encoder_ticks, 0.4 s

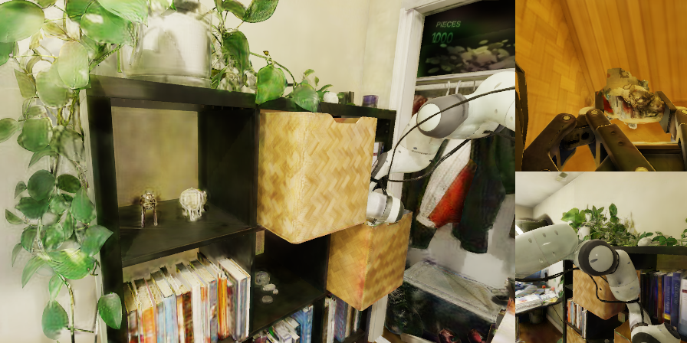R joints -25 64 -1 -92 31 138 144, 528 -194 79, -6 39 -92, -29 -89 -36, 51. Camera 78 695 646, 77 -61 -18, -61 -79 3
1766,2779,2036,1003,2399,3622,3682,51

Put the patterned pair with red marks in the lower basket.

1766,2779,2036,1003,2399,3622,3682,70
